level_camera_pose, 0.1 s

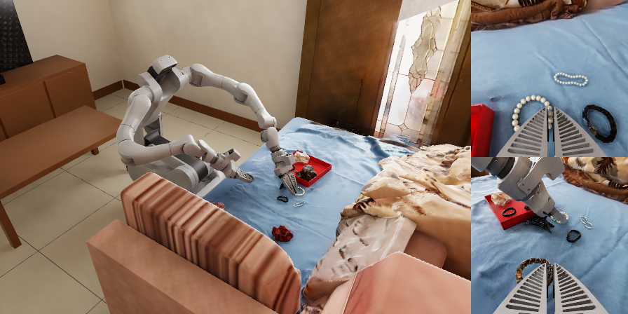R 71 1149 1467, 73 67 16, 21 1 -98, 9. L 315 1231 1469, 41 77 -49, -77 0 -63, 8. Camera 1257, 0 56 83, 100 0 0
R518787617573567516521501402009 L579808617541577451423500437008

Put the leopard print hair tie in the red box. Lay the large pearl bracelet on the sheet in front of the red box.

R518787617573567516521500402007 L578799618541577450423500436006
